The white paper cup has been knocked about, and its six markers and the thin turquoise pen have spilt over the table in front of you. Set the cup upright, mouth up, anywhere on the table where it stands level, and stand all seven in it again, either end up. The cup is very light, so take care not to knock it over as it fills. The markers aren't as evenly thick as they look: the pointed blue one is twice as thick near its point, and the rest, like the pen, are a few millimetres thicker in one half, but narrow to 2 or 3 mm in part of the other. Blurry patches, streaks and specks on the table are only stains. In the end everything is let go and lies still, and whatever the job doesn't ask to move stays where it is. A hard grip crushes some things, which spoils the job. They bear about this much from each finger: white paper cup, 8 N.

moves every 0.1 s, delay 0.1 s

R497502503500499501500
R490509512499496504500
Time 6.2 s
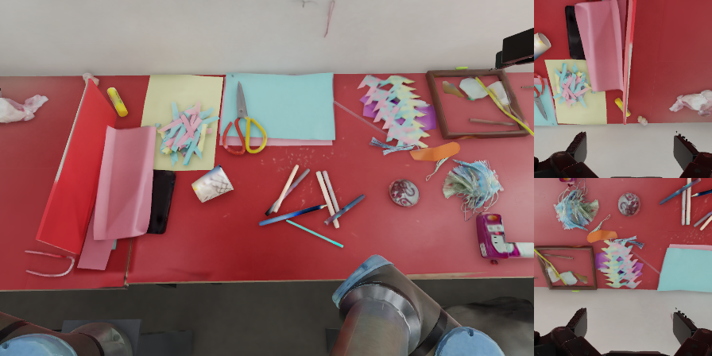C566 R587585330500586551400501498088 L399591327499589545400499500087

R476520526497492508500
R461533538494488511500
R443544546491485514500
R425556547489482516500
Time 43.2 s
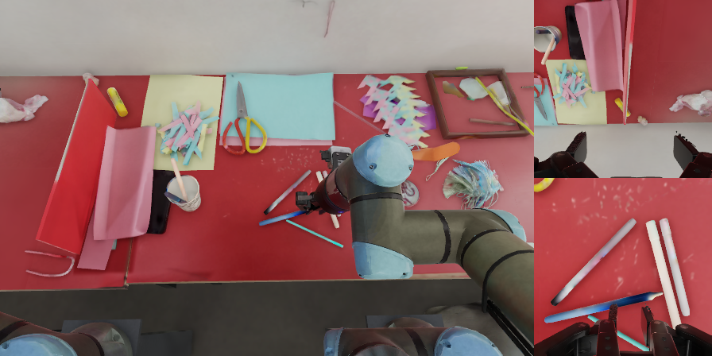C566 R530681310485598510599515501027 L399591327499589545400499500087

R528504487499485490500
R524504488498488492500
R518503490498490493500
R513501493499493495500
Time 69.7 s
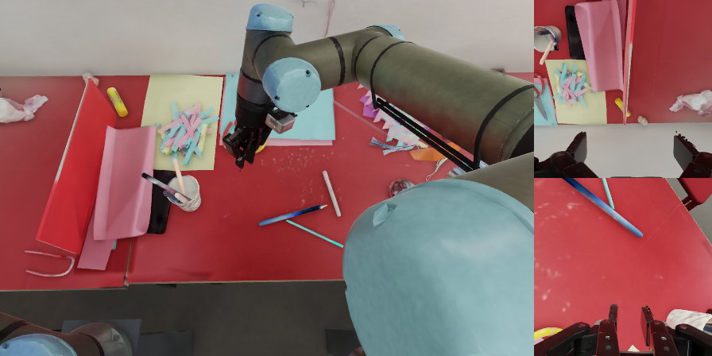C566 R500674336489590458422466447027 L399591327499589545400499500087

R609524495478524462500
R593514492482519468500
R571506492486513475500
R544503494492508484500
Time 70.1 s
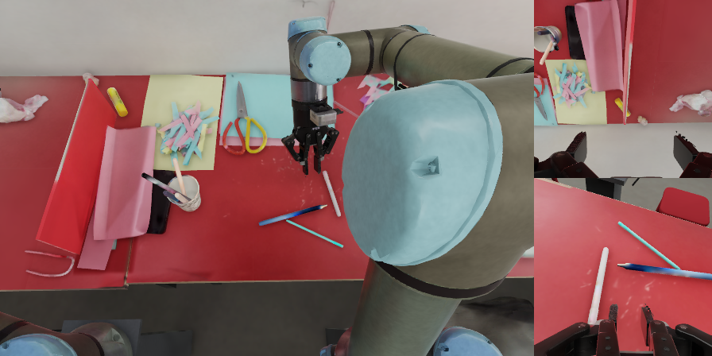C566 R532680334510579439404492473027 L399591327499589545400499500087

R520501498496503493500
R505501499
hold
hold
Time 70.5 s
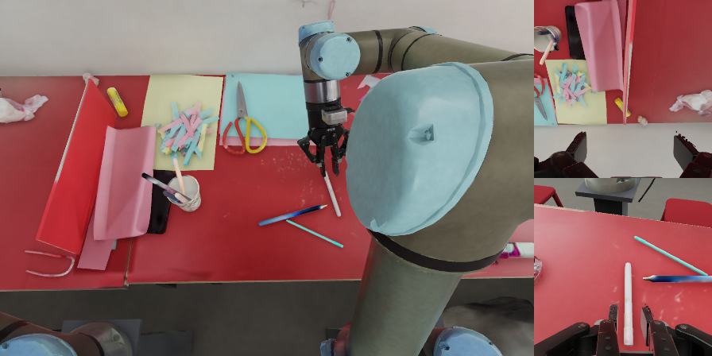C566 R539680333515574435403500478027 L399591327499589545400499500087

hold
R500506500
R500512500
R500517500
R500516500
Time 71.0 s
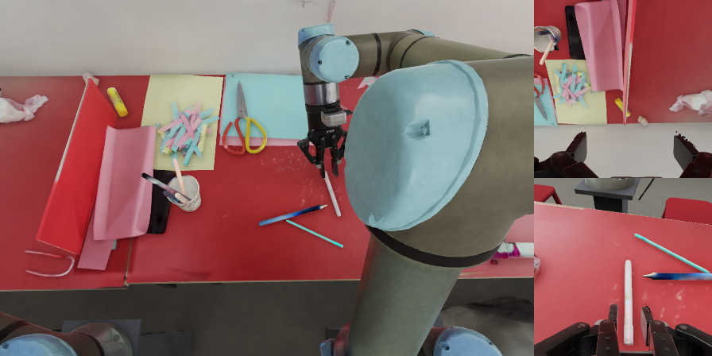C566 R539683333515574435403500478027 L399591327499589545400499500087

R500512500
R500510500
R500507500
R500505500
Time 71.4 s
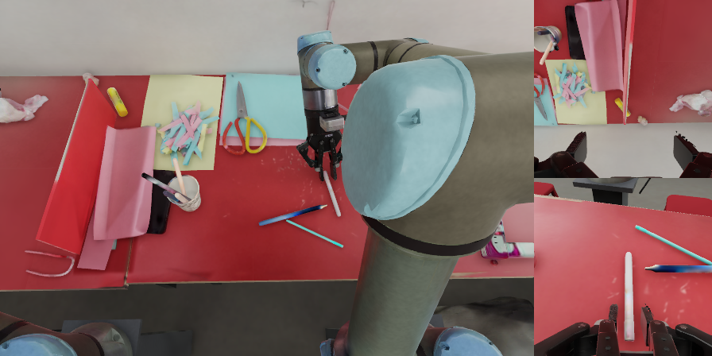C566 R539687333515574435403500478027 L399591327499589545400499500087

R500502500500501500474
R500501500500501500474
R500501500500500500475
R500500500500500500491
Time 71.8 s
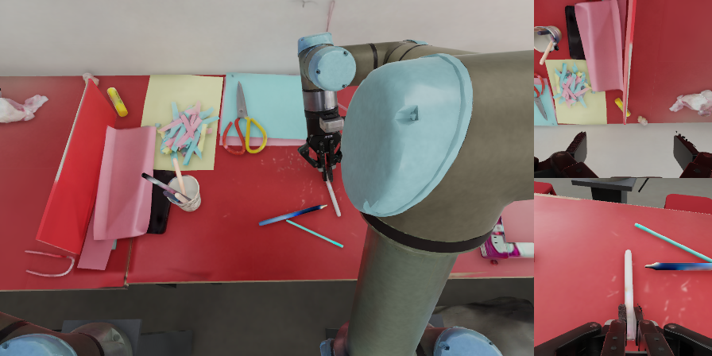C566 R539688333515574435402500478008 L399591327499589545400499500087

R500500500500500500495
R500500500500500500495
R500500500500500500495
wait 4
R500494500
R500488500
R500483500
R500486501
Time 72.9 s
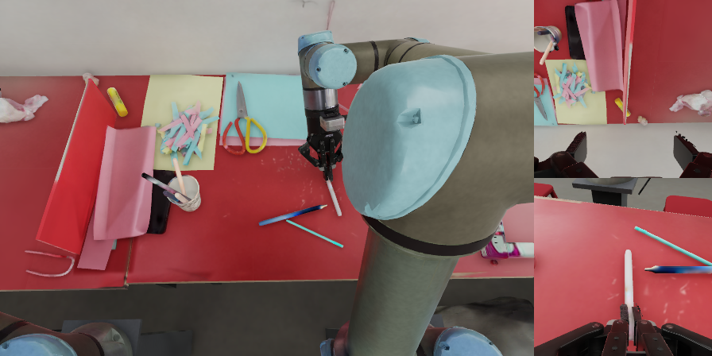C566 R539685333515574434402500478006 L399591327499589545400499500087

R500487501504497506495
R500486501508493512495
R500484501510491517495
R499484501510491516495
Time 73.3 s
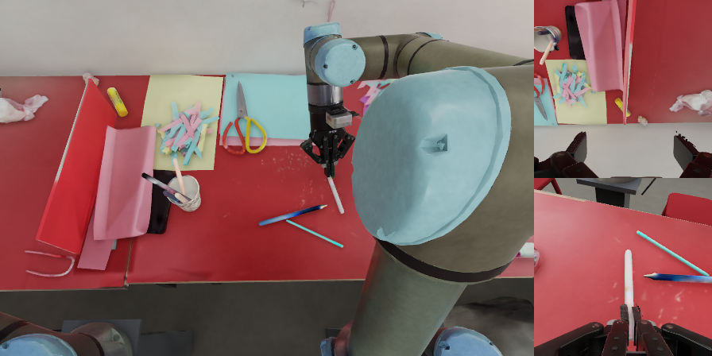C566 R539681333511579439404493473006 L399591327499589545400499500087

R499484501510491516495
R499483501511491516495
R500483501511491517495
R500484501510491517495
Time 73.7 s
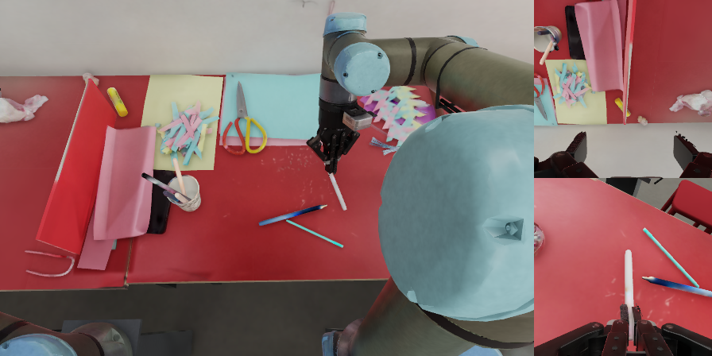C566 R539675333500587451411478460006 L399591327499589545400499500087

R500484501510491516495
R499484501510491516495
R499483501511491516495
R499483501511491516495
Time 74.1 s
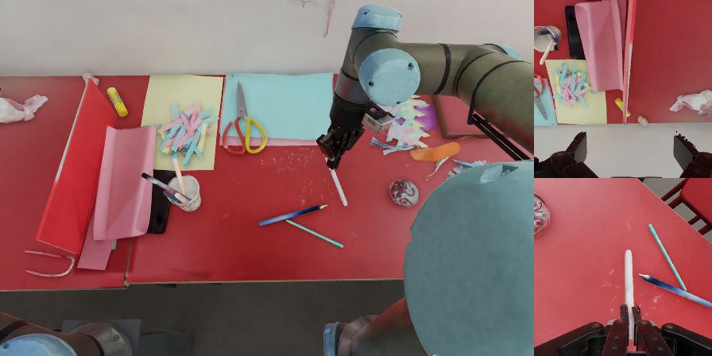C566 R539670333487591461422466447006 L399591327499589545400499500087

R499483501511491516495
R499484501510491516495
R500490501506494511495
R500495501503497504495
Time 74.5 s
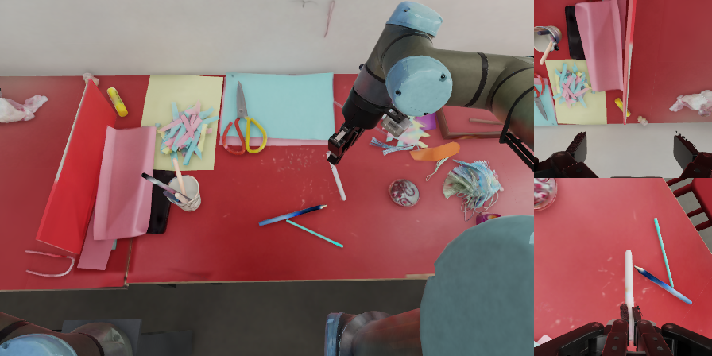C566 R538664334472592471436460434006 L399591327499589545400499500087

hold
hold
hold
hold
